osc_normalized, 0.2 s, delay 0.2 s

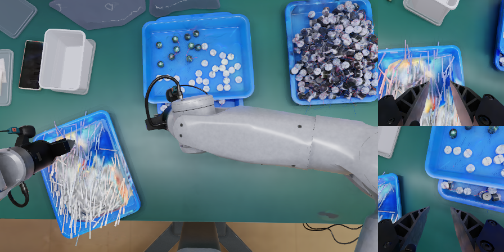R 387 82 127, 15 30 -94, 23 -94 -26, 33. L 311 353 128, 27 -19 -94, 24 -94 26, 33. Camera 301 0 851, 9 4 -100, 0 -100 -4

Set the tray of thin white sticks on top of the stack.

[-0.048, 0.057, -0.005, -0.003, -0.001, 0.006, 0.18, -0.061, 0.048, -0.009, 0.008, -0.003, 0.011, 0.18]
